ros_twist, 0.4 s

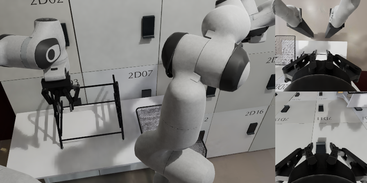R 551 -681 425, 74 -1 -67, 2 100 0, 63. L 299 78 324, -21 0 -98, -2 100 1, 36. Camera -447 -60 1063, 72 -13 -68, -18 -98 0

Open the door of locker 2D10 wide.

right_twist: {linear: {x: 0.007, y: -0.007, z: 0.009}, angular: {x: 0.00, y: -0.03, z: 0.00}}
right_gripper: {position: 0.063}
left_twist: {linear: {x: -0.001, y: 0.014, z: 0.002}, angular: {x: -0.01, y: -0.02, z: 0.00}}
left_gripper: {position: 0.036}
